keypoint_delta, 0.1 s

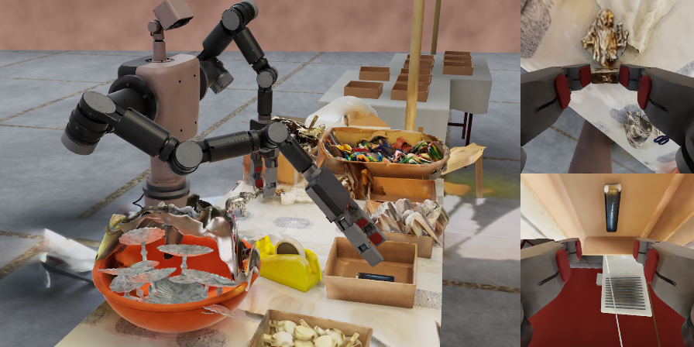R 316 741 1427, 66 73 -19, 28 0 96, 106. L 12 814 2032, -2 100 0, 47 0 -88, 46. Camera 846, 0 34 94, 100 0 0

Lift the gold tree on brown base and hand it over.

R500500500499500496501500504 L500488500501500505505500497
